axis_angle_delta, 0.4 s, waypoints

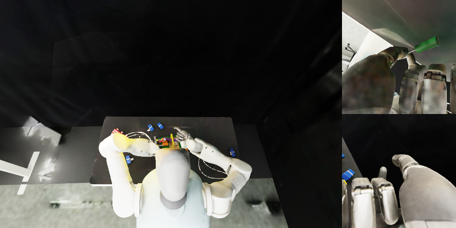R 521 -32 206, 53 81 24, -34 -5 94, 23, tips -36 -79 201, -32 -107 200, -18 -76 102, 2 -77 94, 20 -85 82. L 258 26 77, -25 -12 -96, 5 -99 11, 3, tips -39 94 189, -40 103 189, -20 77 100, 0 79 94, 18 86 83. Camera -91 25 1366, 54 -2 -84, -2 -100 1

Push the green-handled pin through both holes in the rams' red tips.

right position: -4.0 3.4 0.4; rotation: 0.69 0.68 -0.23 24.5; gripper: 2.6; thumb: 0.0 0.0 0.0; index: 0.0 0.0 0.0; ring: 0.0 0.0 0.0
left position: 3.7 5.0 5.5; rotation: -0.33 0.35 0.88 34.8; gripper: 0.0; index: 0.0 0.0 0.0; middle: 0.0 0.0 0.0; ring: 0.0 0.0 0.0
